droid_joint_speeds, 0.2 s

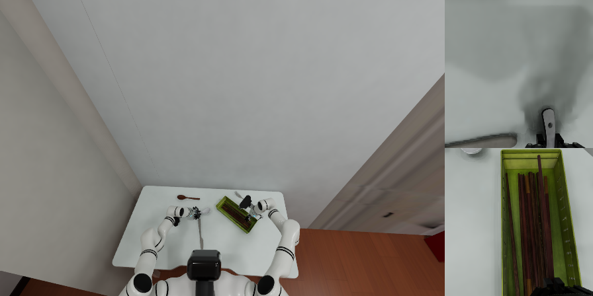R joints 56 78 -146 -52 98 54 -34, 452 -225 74, 17 20 -96, 77 -64 1, 6. L joints -56 -108 112 29 -64 -44 -114, 509 117 16, 37 -28 -88, 91 29 29, 15. Camera -73 -64 1306, 70 1 -72, 1 -100 0

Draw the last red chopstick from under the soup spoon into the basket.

[-0.01, -0.01, 0.00, -0.03, -0.01, -0.01, 0.02, 1.00, 0.00, 0.00, 0.00, 0.00, 0.00, 0.00, 0.00, 0.86]
